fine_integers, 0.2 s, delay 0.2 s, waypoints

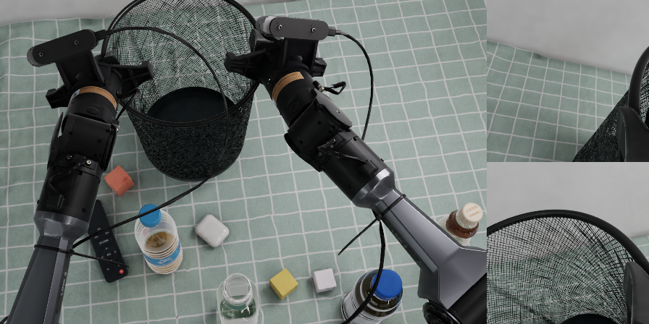R 524 -39 323, 90 18 -40, 3 -94 -34, 10. L 514 180 322, 84 -4 -54, 8 -98 20, 10. Camera 16 52 1055, 40 -5 -91, -13 -99 0
52420,-3887,32258,-23912,2189,-15046,1027,51385,18019,32152,26375,2519,14252,970

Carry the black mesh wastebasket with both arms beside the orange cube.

54311,-212,33117,-23473,1441,-15334,352,52635,21513,32243,26158,2604,14488,258
